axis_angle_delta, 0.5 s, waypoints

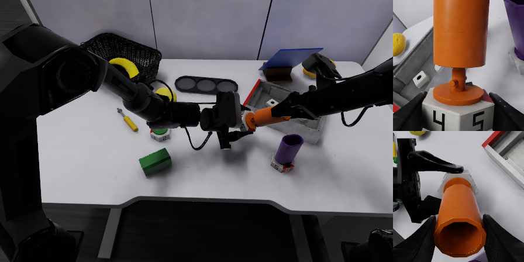R 289 -162 146, 33 63 -71, 39 -77 -50, 42. L 319 -92 76, 31 -87 -38, -86 -10 -50, 56. Camera -93 16 536, 63 4 -77, 5 -100 -1

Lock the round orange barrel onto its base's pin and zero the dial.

right position: 0.5 1.0 -1.1; rotation: -0.06 -0.71 0.70 0.3; gripper: 0.0
left position: 0.0 0.0 0.0; rotation: -0.33 0.81 0.48 0.2; gripper: 1.5
